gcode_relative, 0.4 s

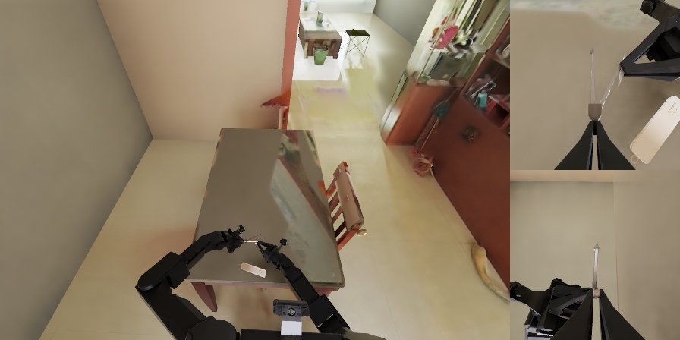R 492 100 98, 63 78 0, 2 -1 -100, 6. L 493 189 109, 35 -62 -70, -87 -49 0, 3. Camera -79 79 1222, 70 5 -71, 6 -100 -1

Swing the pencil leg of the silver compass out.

T1 G91 G1 X-14.0 Y4.1 Z-0.9 A0.1 B0.1 C-11.9 S1.0
T2 G91 G1 X-0.5 Y0.3 Z-0.4 A0.1 B0.1 C-0.1 S0.0
